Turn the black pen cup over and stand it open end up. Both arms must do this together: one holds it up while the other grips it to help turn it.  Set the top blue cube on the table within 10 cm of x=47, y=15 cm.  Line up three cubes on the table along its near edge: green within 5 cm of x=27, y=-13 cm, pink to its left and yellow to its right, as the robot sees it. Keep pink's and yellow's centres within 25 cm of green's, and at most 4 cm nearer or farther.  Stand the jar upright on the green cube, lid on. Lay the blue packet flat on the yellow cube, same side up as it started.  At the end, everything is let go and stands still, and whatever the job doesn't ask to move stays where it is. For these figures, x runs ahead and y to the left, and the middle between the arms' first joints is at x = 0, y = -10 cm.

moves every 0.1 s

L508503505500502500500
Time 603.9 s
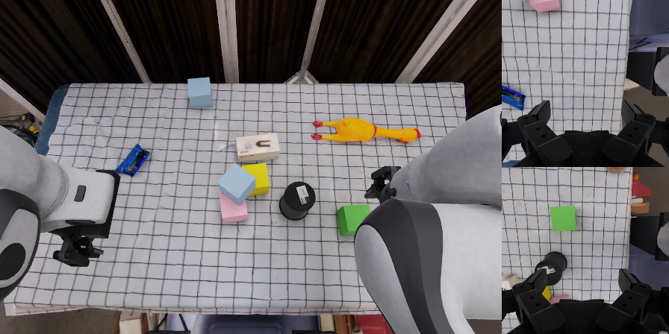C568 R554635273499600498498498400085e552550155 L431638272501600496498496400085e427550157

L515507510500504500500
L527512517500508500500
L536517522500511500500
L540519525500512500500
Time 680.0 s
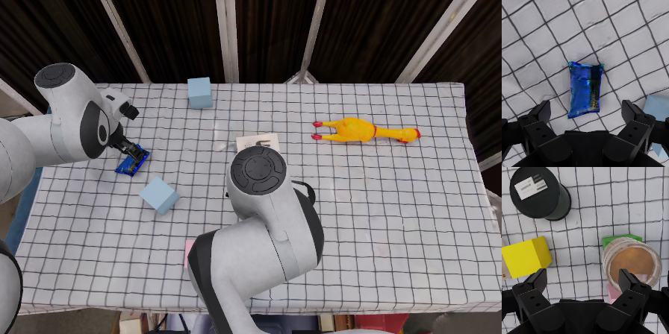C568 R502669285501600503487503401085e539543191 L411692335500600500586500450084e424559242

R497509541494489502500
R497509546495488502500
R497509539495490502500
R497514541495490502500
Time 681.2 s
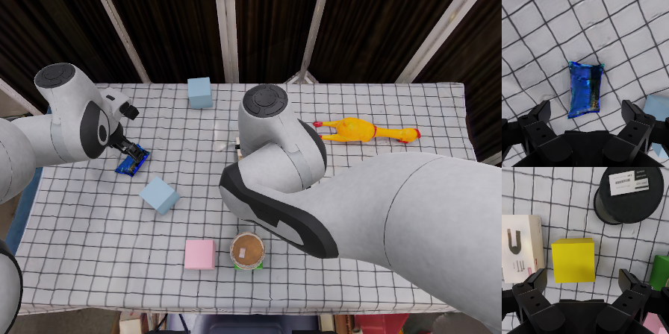C568 R505680314501600500510500400085e550550227 L411692335500600500586500450084e424559242

R494520515498496502500
R494518511498497501500
R494517508499497501500
R495517507
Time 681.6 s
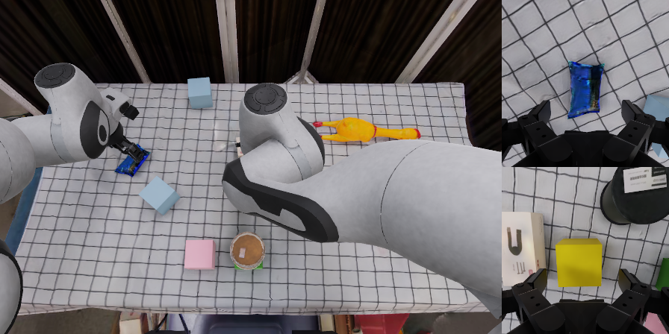C568 R504684316500600499512499401085e552553232 L411692335500600500586500450084e424559242

R496517506
R497517506
R497517506
R496515505
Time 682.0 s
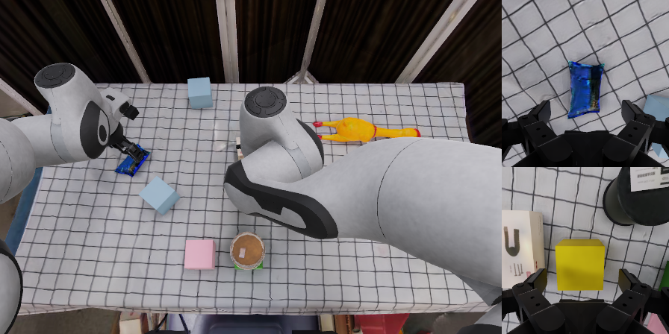C568 R505686317500600499513499401085e552554234 L411692335500600500586500450084e424559242

R496513505
R496510505
R496508505
R497507504
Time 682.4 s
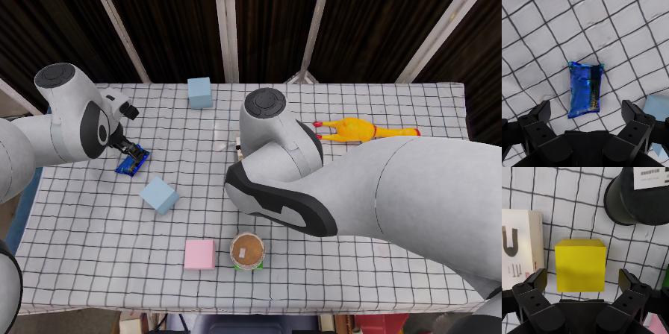C568 R504687317500600499513499401085e552555236 L411692335500600500586500450084e424559242

R497507504
R497507503
R498505503
R499503502
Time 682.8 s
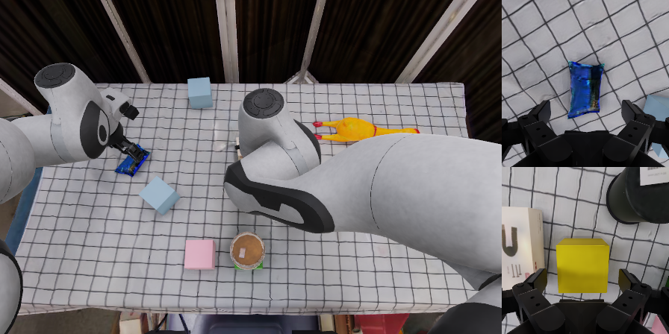C568 R504689318500600498513499401085e552556237 L411692335500600500586500450084e424559242

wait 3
R500498499
R500498499
R500499499
R500499499
R501499499
R501499499
R501499499
R501499499
R501499499
R501499499
R501499499
R501499499
R501499499
R501499499
hold
hold
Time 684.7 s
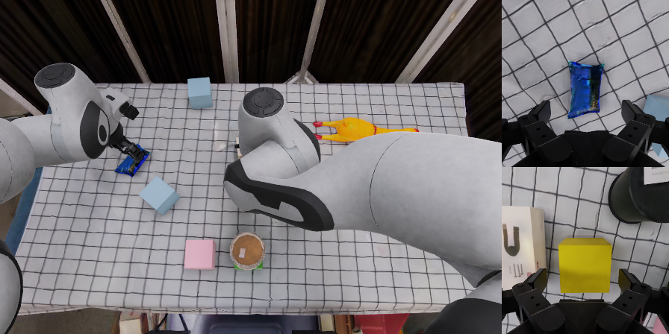C568 R503689318499600499513499401085e552556238 L411692335500600500586500450084e424559242

R501500498
R501500498
R500506497
R500511497
R499517498
R498521500
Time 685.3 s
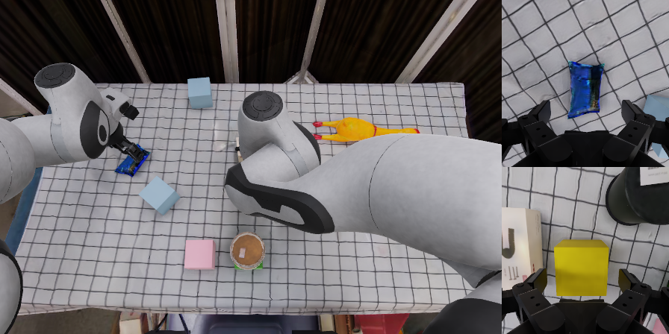C568 R504691317501600499513499401085e552556238 L411692335500600500586500450084e424559242

R497519501
R496520502
R496519503
R496519504
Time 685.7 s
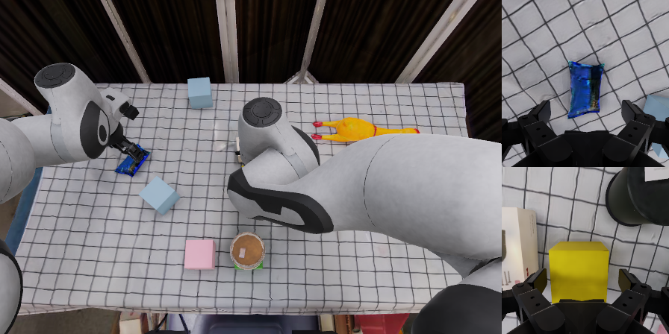C568 R504695316501600499513499401085e552558240 L411692335500600500586500450084e424559242

R496517504
R496516504
R496516504
R496516505
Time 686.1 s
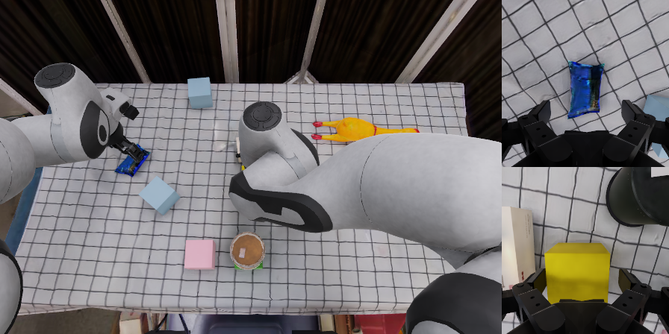C568 R504697316501600499513499401085e552559241 L411692335500600500586500450084e424559242

R496516505
R495514505
R495511505
R495509505
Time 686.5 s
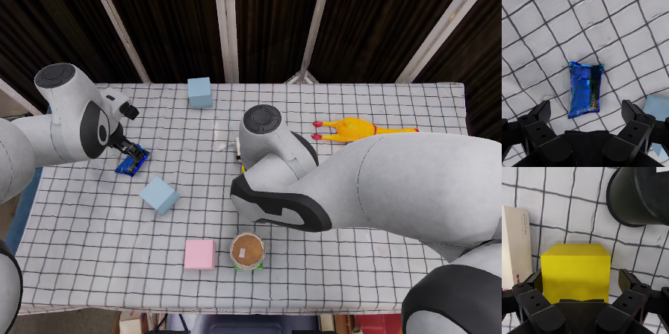C568 R504699316501600499513498401085e552560243 L411692335500600500586500450084e424559242

R495507506
R496507506
R496507506
R496506506
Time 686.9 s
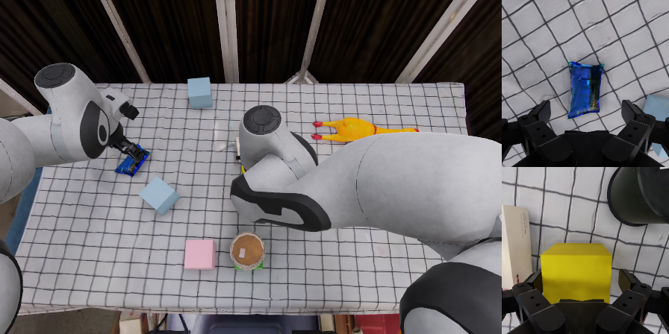C568 R504700316500600499513499401085e551561243 L411692335500600500586500450084e424559242

R497505505
R497503504
R499501503
hold
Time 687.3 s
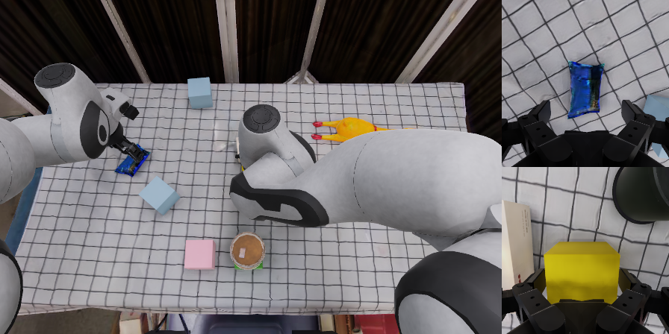C568 R503701318499600498513499401085e551562245 L411692335500600500586500450084e424559242

hold
R501498499
R501498498
R501499498
R501499498
R501499498
R501499498
R501499498
R501499498
R501499498
R501499498
R501499498
R501499498
R501499498
R501498499500500499460
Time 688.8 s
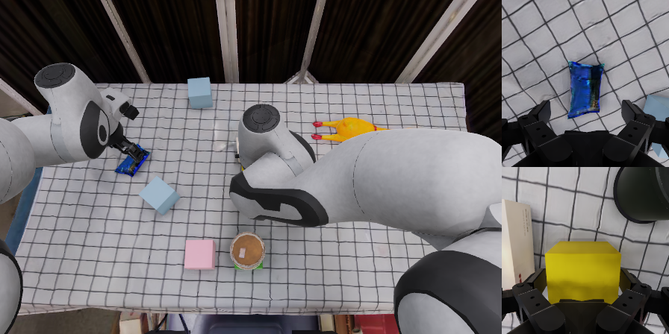C568 R503701318499600498513499401083e551562245 L411692335500600500586500450084e424559242

R501498499500500499460
R501498499500500499460
R501499499500500500460
R502500499500500500460
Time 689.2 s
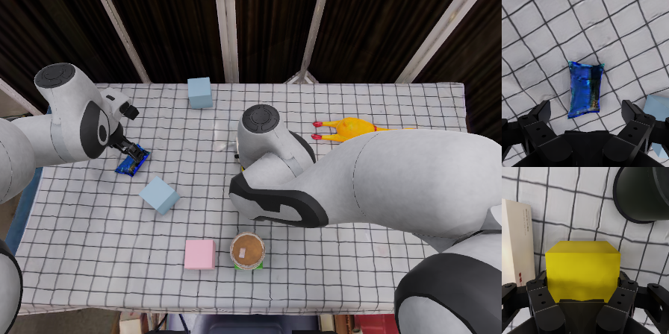C568 R503701317500600499514499401066e551562244 L411692335500600500586500450084e424559242

R501500500500500500460
R501500500500500500460
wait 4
R500491501
R500481501
R500460500
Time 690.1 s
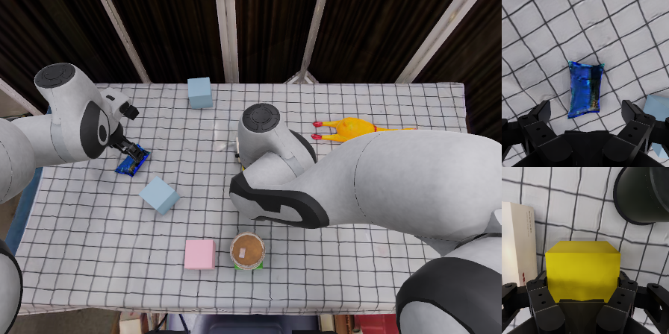C568 R504699318500600500513500401066e551560242 L411692335500600500586500450084e424559242

R499442498
R500427495
R502419492
R508420481499500500490
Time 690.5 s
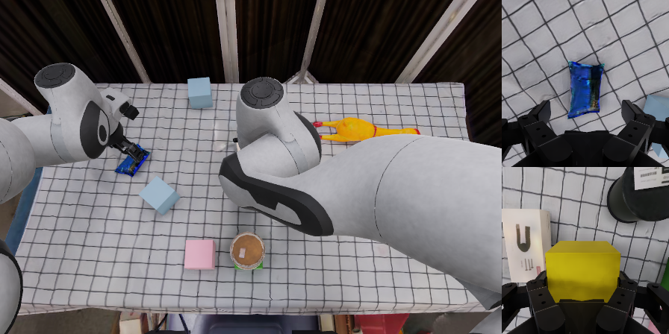C568 R503679319500600500512500401066e550553231 L411692335500600500586500450084e424559242

R514424471
R520444460499501500490
R524461454
R526476451499501500490
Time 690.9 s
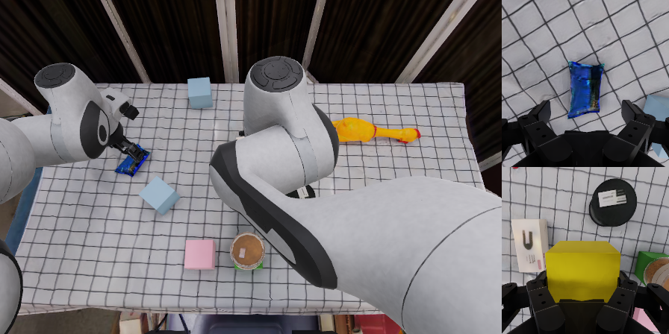C568 R507663312500600500510500400066e546545213 L411692335500600500586500450084e424559242

R520487461
R520494461499501501490
R520499461
R523502457499501502490
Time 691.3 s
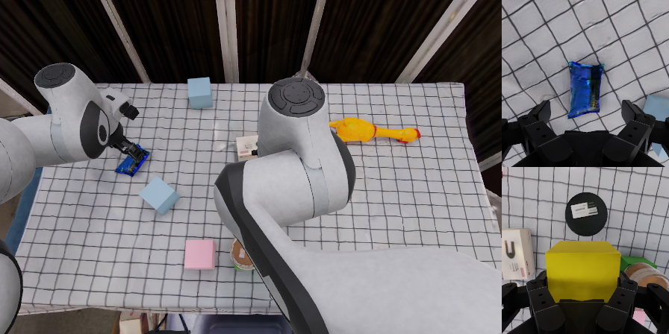C568 R514660299501600499507499400065e542543197 L411692335500600500586500450084e424559242

R519502465
R518503464500501501490
R516505462
R517507458501501502490
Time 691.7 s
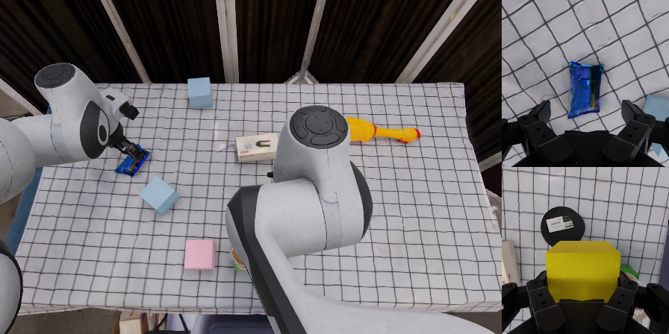C568 R520662288501600497504497400065e539543186 L411692335500600500586500450084e424559242

R513506466
R514511467
R514516468502500502490
R515521467502500502490
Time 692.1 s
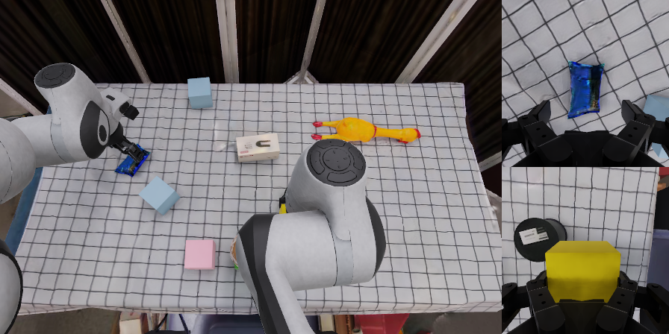C568 R525666278502600497502497400065e538545177 L411692335500600500586500450084e424559242

R512518475502500502490
R510524478502499503490
R508529482503499503490
R507537481502499503490
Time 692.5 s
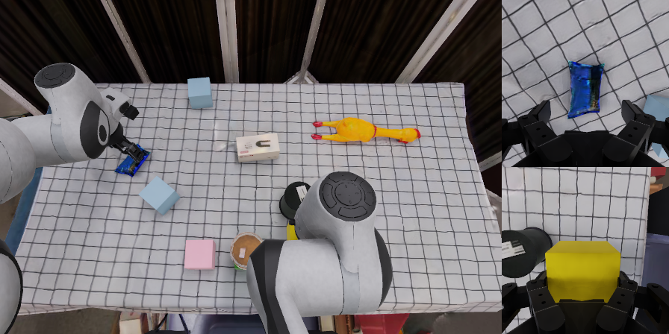C568 R530673270502600497500497400065e538545173 L411692335500600500586500450084e424559242

R504531485502499503490
R501536490501499503490
R498539495501499503490
R495543497500499503490
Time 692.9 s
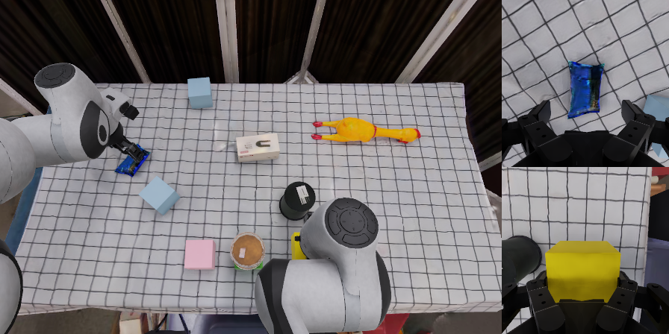C568 R533682266502600499499499400065e539544177 L411692335500600500586500450084e424559242

R494540497499499503490
R493537499499499503490
R493532503499500503490
R493527504
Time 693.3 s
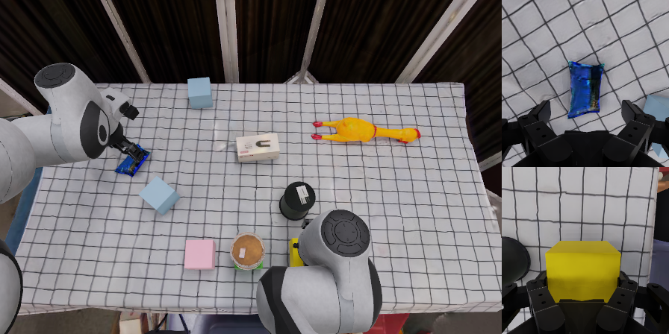C568 R533691264501600499500499400065e540543188 L411692335500600500586500450084e424559242

R493524505
R493520505
R492517505
R492515506
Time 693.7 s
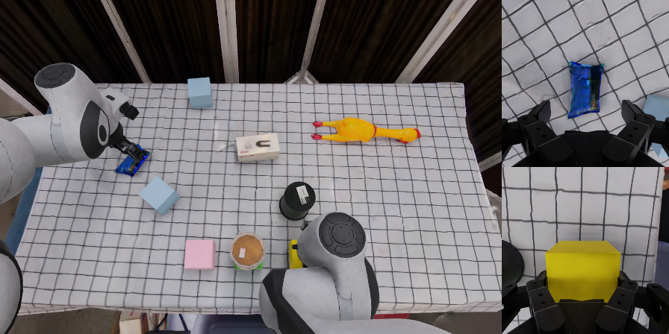C568 R534696264501600499500499400065e542543196 L411692335500600500586500450084e424559242

R492515506
R492515506
R491514506
R491511506
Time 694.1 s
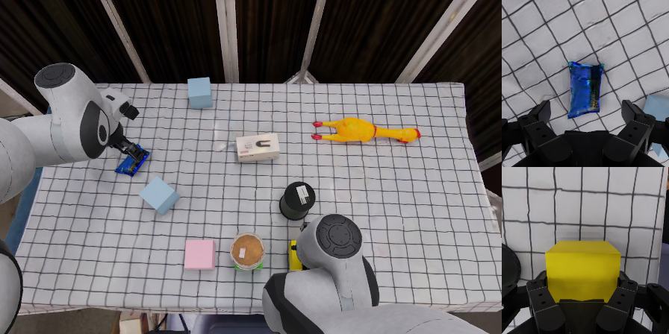C568 R534699264502600498500498400065e543543201 L411692335500600500586500450084e424559242

R490508506
R490505507
R490503507
R491503508
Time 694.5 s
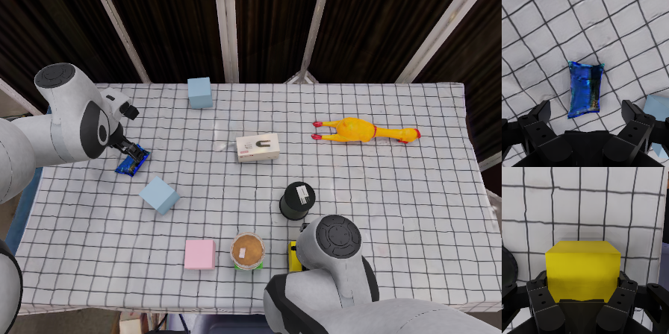C568 R534700264502600498500498400065e544543203 L411692335500600500586500450084e424559242

R491503508
R492503506
R494503504
R497502502
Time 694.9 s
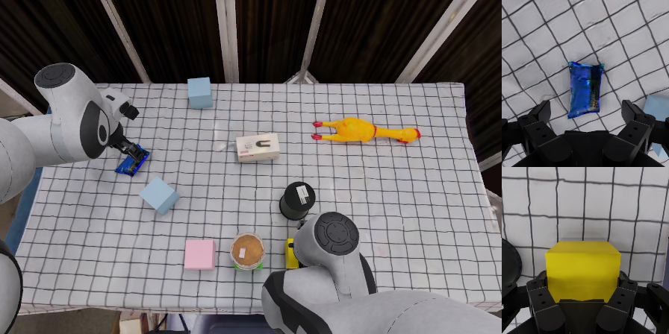C568 R532700265500600499500499400066e544544206 L411692335500600500586500450084e424559242

hold
hold
hold
hold
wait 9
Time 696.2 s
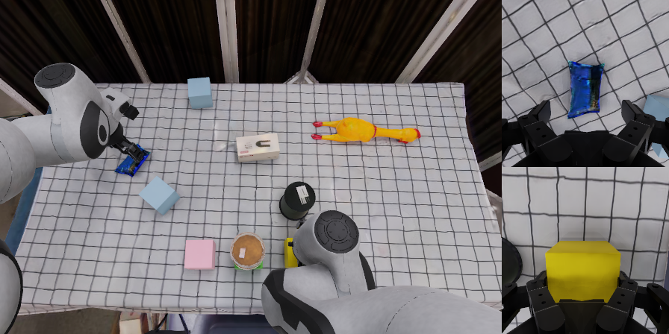C568 R531700266499600498500498400066e545544207 L411692335500600500586500450084e424559242

hold
R501500498
R501500498
R500500498
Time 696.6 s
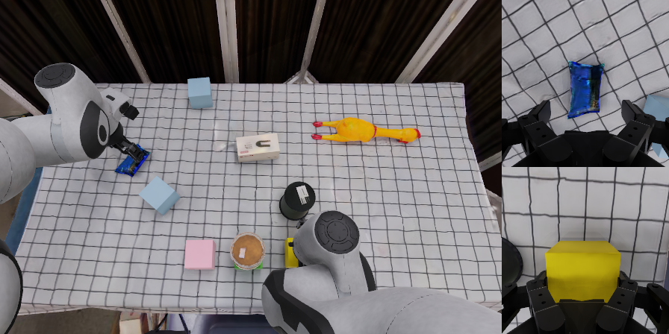C568 R532700266499600499500499400066e545544206 L411692335500600500586500450084e424559242

hold
hold
hold
R499500499500500500520
R499500499500500500520
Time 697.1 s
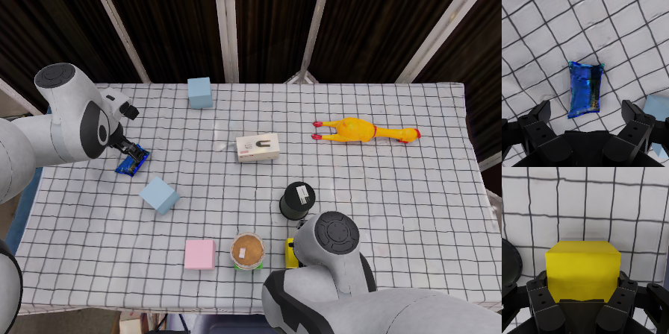C568 R532700266500600499500499400066e545544206 L411692335500600500586500450084e424559242

R499500499500500500520
R500500500500500500512
hold
hold
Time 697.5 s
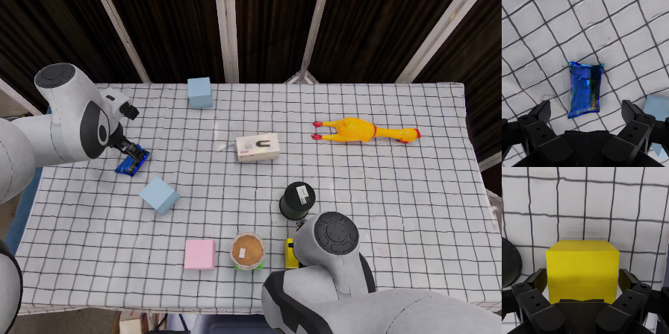C568 R531700265500600499500499400085e544544205 L411692335500600500586500450084e424559242

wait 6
R500491500 L500505499500503500500
R500481500 L499510499500505500500
R505467502500497500500 L499515500500506500500
R510456505500493499500 L498518501500507500500
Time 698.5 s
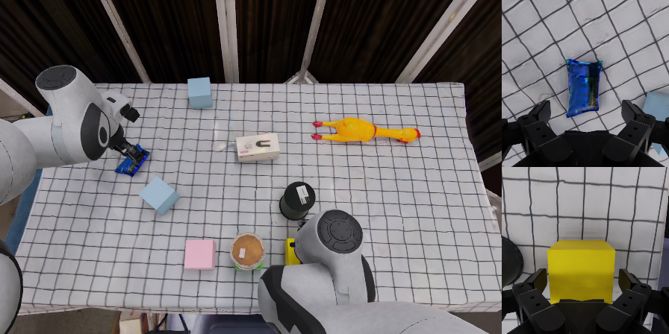C568 R532697265499600498501498400085e542543199 L411693334500600500585500448084e424559242

R512455507501492500500 L498519504500507500500
R521460511501485500500 L498523505501506500500
R529467514501480501500 L498526506501504500500
R535477515499475501500 L498529507501503500500
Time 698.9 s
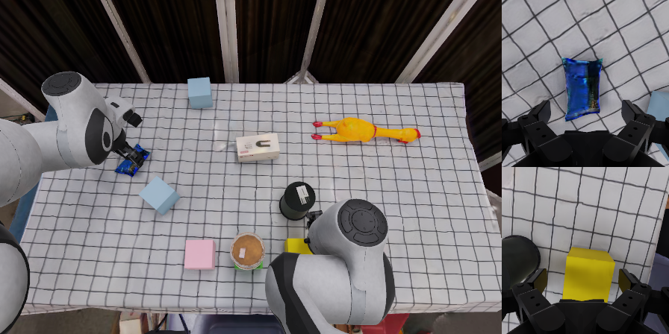C568 R539686268501600500516500401085e540543184 L411698333499600499584500446084e424561245

R539484516498473501500 L499531507501503499500
R540490516498472500500 L499530507501503499500
R540492518498472500500 L499529508501503499500
R540493518497472500500 L499522509501503499500
